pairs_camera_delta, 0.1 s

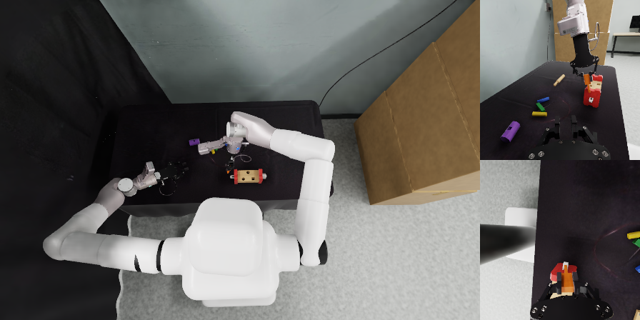R -57 30 1099, -21 58 79, -16 -81 56, 19. L -261 32 1085, 88 -34 32, 43 85 -30, 19. Camera 1189, 1 -35 -94

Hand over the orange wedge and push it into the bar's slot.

R: position x=+3 y=+8 z=+4 rotation rx=+0.8 ry=+8.5 rz=-0.5 grip=-19 | L: rotation rx=+0.0 ry=+0.1 rz=+0.0 grip=+1
